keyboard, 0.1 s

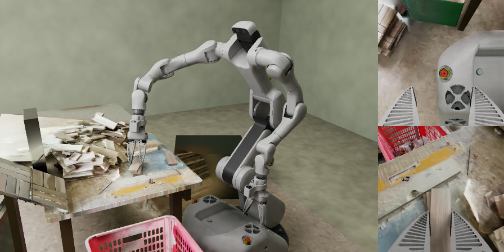R -270 805 1667, -5 91 -42, -99 0 11, 45. L 350 1143 1673, -11 99 -8, -59 0 81, 119. Base. Camera 854, 0 34 94, 100 0 0

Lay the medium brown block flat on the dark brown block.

R> x8 L> x1
